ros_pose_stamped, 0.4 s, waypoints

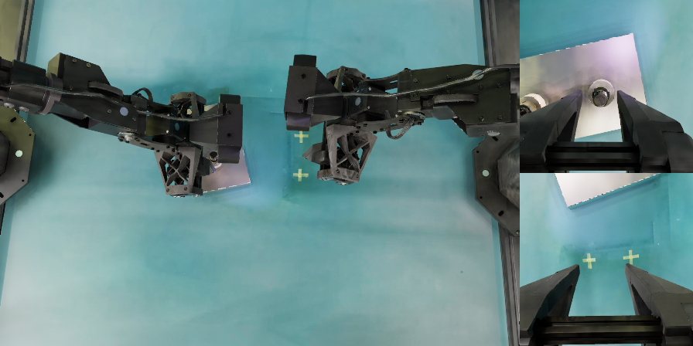R 23 -82 133, 3 42 -91, 100 -8 -1, 44. L 8 71 56, 1 -41 -91, -100 -3 1, 32. Camera -181 4 786, 22 -2 -97, 3 -100 3
right_pose: {position: {x: 0.0227, y: -0.0823, z: 0.1327}, orientation: {x: -0.719, y: -0.661, z: -0.155, w: 0.147}}
right_gripper: {position: 0.0436}
left_pose: {position: {x: 0.0080, y: 0.0714, z: 0.0558}, orientation: {x: 0.701, y: -0.682, z: 0.148, w: 0.148}}
left_gripper: {position: 0.0320}

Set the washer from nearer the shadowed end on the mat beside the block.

right_pose: {position: {x: 0.0227, y: -0.0822, z: 0.1327}, orientation: {x: -0.719, y: -0.661, z: -0.156, w: 0.148}}
right_gripper: {position: 0.0437}
left_pose: {position: {x: 0.0061, y: 0.0720, z: 0.0557}, orientation: {x: 0.699, y: -0.684, z: 0.146, w: 0.147}}
left_gripper: {position: 0.0127}
